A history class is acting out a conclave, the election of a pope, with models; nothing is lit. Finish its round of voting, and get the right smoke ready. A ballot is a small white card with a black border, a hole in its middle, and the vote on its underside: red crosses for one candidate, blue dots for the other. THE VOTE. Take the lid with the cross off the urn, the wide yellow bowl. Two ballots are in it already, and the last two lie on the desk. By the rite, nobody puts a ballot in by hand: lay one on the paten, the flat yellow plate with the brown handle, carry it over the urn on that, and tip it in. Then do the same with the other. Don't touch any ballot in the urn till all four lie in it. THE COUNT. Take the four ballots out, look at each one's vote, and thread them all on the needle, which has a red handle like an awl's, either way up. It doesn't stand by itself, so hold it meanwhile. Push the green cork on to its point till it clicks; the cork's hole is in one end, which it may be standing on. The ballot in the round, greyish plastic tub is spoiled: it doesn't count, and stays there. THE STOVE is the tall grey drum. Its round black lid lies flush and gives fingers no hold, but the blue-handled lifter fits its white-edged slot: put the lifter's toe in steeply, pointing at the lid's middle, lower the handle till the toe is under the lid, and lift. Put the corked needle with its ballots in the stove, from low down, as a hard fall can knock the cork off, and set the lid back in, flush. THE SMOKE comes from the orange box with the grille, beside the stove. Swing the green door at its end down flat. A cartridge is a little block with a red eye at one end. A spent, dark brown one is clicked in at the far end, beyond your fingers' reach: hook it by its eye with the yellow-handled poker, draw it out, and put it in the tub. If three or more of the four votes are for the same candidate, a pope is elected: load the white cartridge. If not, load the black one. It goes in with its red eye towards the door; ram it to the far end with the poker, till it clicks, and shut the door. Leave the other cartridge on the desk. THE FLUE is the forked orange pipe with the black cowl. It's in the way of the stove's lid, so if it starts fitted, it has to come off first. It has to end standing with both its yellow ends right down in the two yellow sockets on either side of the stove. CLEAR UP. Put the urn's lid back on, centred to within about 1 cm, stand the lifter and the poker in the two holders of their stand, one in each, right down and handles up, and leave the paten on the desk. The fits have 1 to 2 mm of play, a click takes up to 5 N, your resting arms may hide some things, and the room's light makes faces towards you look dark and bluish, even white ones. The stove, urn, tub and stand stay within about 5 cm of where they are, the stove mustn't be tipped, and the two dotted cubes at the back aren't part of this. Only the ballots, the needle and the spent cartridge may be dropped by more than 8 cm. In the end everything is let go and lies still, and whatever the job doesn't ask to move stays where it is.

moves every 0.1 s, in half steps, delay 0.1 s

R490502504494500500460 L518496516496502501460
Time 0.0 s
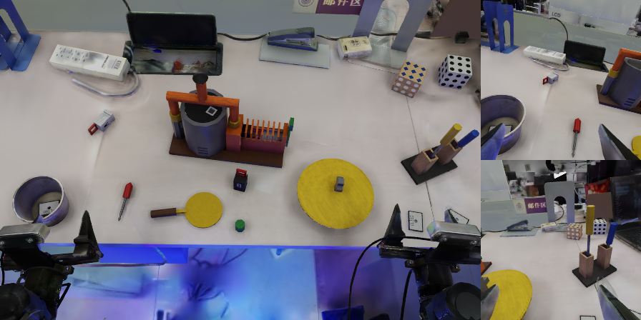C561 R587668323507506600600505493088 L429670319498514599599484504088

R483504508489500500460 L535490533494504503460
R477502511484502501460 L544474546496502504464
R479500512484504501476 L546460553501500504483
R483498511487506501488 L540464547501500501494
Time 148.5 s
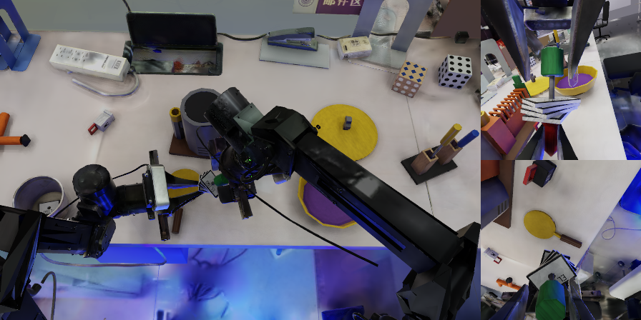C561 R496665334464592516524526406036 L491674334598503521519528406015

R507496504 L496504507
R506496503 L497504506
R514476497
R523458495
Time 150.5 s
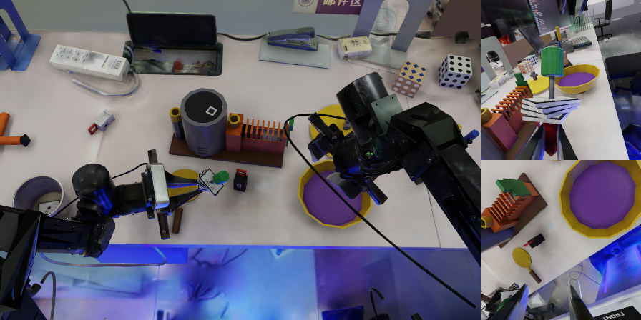C561 R543654334477593529568537437036 L491675335597504522520527406015

R559502512514474489500
R556502512514472489500
R562504515516470488500
R556504515514474489500
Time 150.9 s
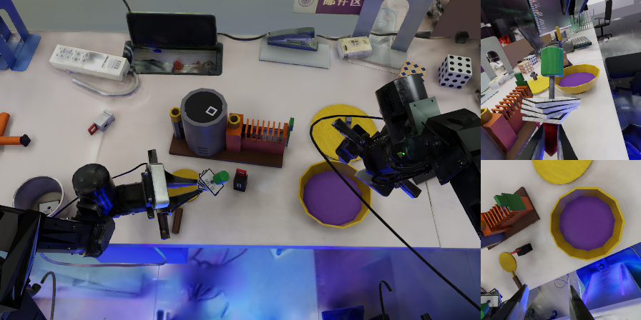C561 R557654336479592534579536450036 L491675335597504522520527406015

R555504517514474489500
R560506520516470488500
R555506517514474489500
R555506519514472489500
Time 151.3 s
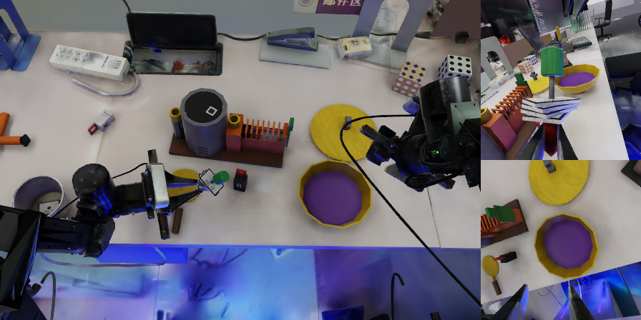C561 R569655339482590538587533464036 L491675335597504522520527406015

R559508521516470488500
R556508521514474489500
R555508522516472488500
R559508527516470488500
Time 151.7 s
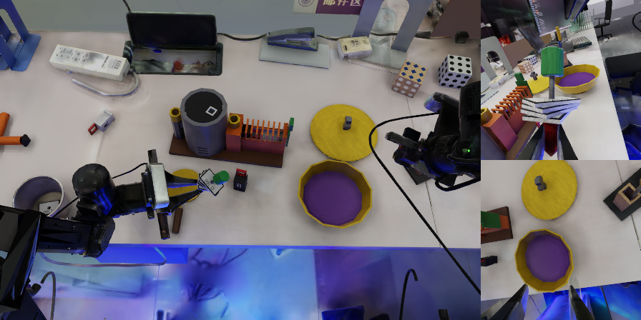C561 R580656342482588543593529479036 L491675335597504522520527406015

R555510525514472489500
R553514527514472489500
R557516528516470488500
R555514528514474489500
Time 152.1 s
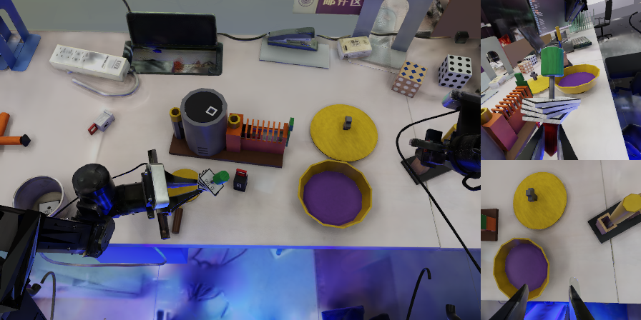C561 R592659345482586547597523495036 L491675335597504522520527406015

R553514529514472489500
R556514532516470490500
R553512532516472490500
R553512532517472489500
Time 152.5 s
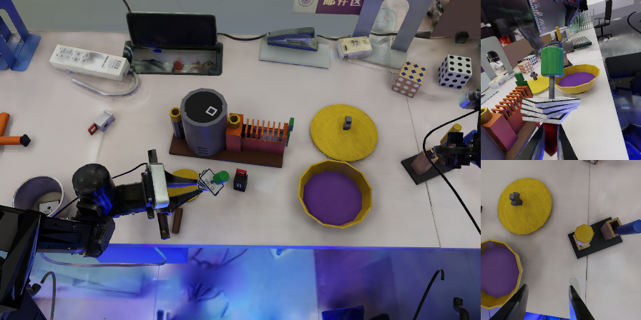C561 R604662349481584551598516510036 L491675335597504522520527406015

R556514535519470488500
R555514534517474489500
R549512533516474490500
R540510531514476492500
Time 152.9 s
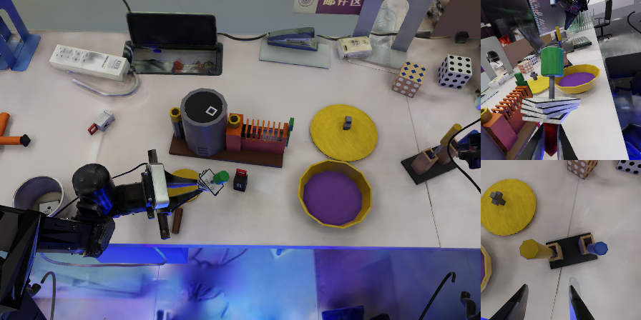C561 R615665354479581554597508525036 L491675335597504522520527406015

R535510528513478493500
R528508523511482495500
R519504520510486496500
R514502517509488497500
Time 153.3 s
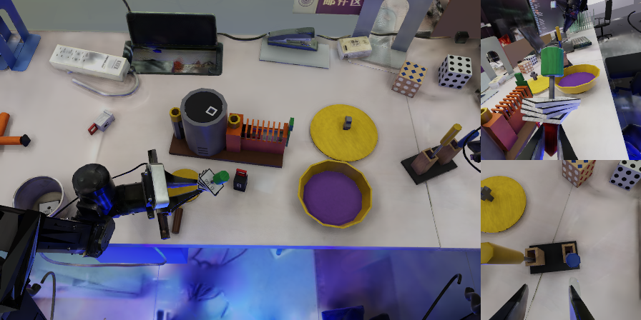C561 R621668358478580556594502534036 L491675335597504522520527406015

R511502514507490499500
R511504514508490500500
R510504513508492500500
R508502514506492500500
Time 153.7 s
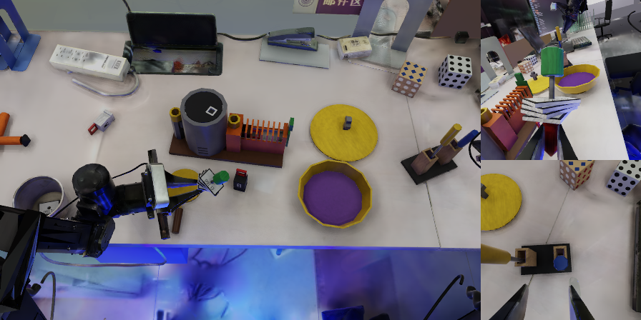C561 R624669359477579557593499538036 L491675335597504522520527406015

R508502514506492500500
R505502511506492500500
R500502508504494501500
R497498508504496501500
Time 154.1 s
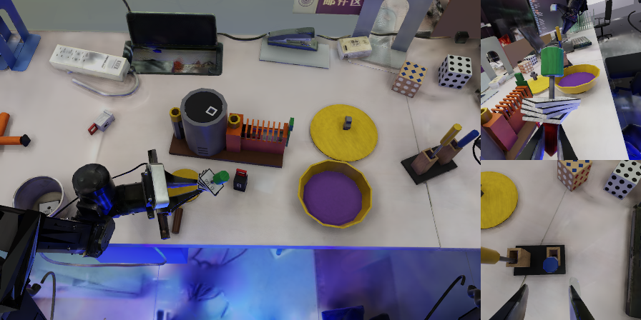C561 R626669360477578558592497540036 L491675335597504522520527406015

R496498507
R497498506
R497498506
R496500504
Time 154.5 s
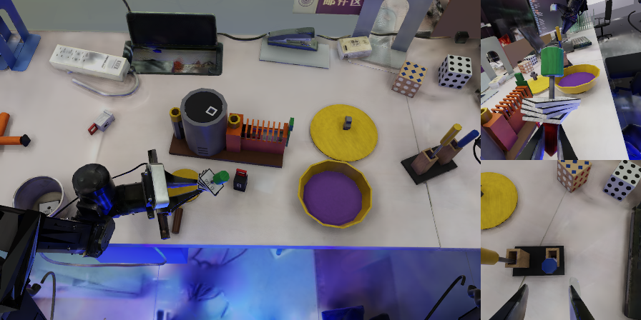C561 R625669361476578558591497541036 L491675335597504522520527406015

hold
hold
hold
hold
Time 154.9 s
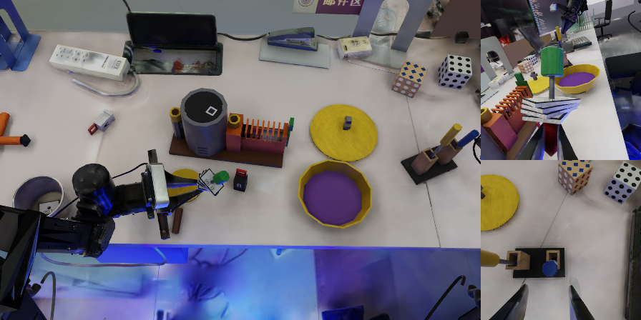C561 R625669361476577559591497541036 L491675335597504522520527406015

R497514508
R494526517500498503500
R494524514
R493520513
R494516511
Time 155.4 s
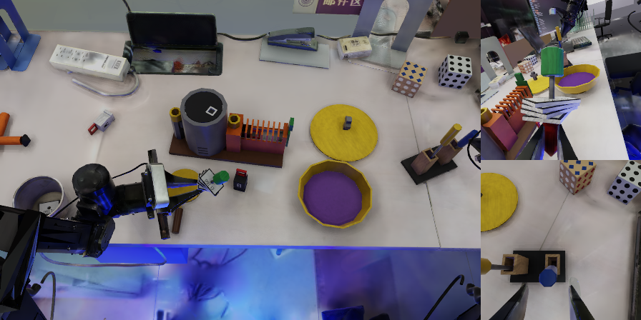C561 R625673363474577559591498542036 L491675335597504522520527406015

R493518513
R496516510
R497514508
R498514507
